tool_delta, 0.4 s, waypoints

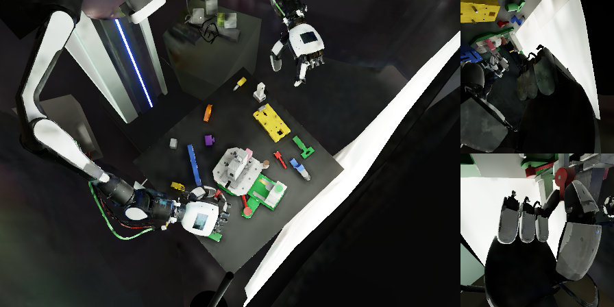R -36 1168 206, 56 30 77, -81 1 58, 9, tips 38 90 66, 39 55 72, 22 74 5, 36 74 -9, 47 74 -25. L 173 1098 555, -57 46 -68, 67 -22 -71, 61, tips 43 -115 77, 41 -28 81, 28 -73 16, 41 -70 3, 56 -67 -11. Camera 1244, 0 96 27, 100 0 0

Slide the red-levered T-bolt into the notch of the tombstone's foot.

R493500514499498500491 L500500500500500500498t500500500i500500500
